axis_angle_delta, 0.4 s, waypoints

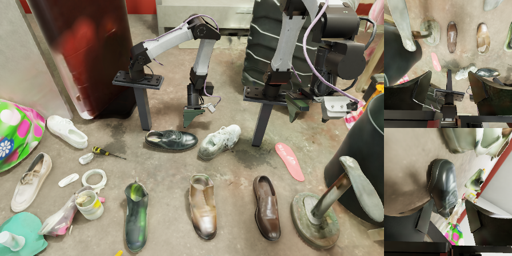R 14 -67 84, 74 17 -65, 63 18 76, 74. L 309 344 501, 39 8 -92, 20 -98 0, 86. Camera 866 121 1019, -66 -12 -74, -19 98 0

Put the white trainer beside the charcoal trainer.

right position: 2.2 4.4 3.6; rotation: -0.31 0.72 0.62 19.0; gripper: 5.0
left position: -0.1 0.0 0.0; rotation: -0.99 0.04 -0.10 0.5; gripper: 8.7
